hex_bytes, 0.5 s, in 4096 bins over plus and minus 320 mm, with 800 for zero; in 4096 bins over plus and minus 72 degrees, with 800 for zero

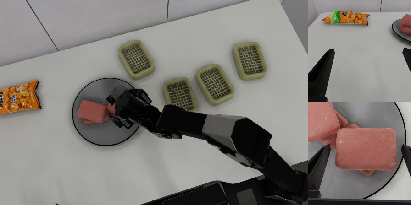R -95 839 279, -53 70 48, 63 -6 78, 96. L -290 788 -33, -30 3 95, 95 -3 30, 96. Camera 905, 0 95 32, 100 0 0

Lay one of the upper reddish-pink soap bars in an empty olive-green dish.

7F08088157FD7FD8025CA800800800800800800000
